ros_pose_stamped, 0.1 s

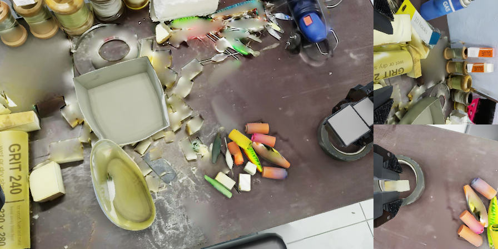R 295 -372 67, 0 1 -100, 96 29 0, 17. L 374 331 144, 79 -22 -57, -26 -96 0, 82. Camera 167 -3 767, 30 -8 -95, -26 -97 0
right_pose: {position: {x: 0.2946, y: -0.3722, z: 0.0672}, orientation: {x: -0.598, y: -0.802, z: -0.003, w: 0.001}}
right_gripper: {position: 0.0169}
left_pose: {position: {x: 0.3736, y: 0.3307, z: 0.1437}, orientation: {x: 0.878, y: -0.117, z: 0.461, w: 0.062}}
left_gripper: {position: 0.0824}

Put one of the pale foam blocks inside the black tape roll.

right_pose: {position: {x: 0.2937, y: -0.3779, z: 0.0633}, orientation: {x: -0.602, y: -0.799, z: -0.003, w: 0.000}}
right_gripper: {position: 0.0030}
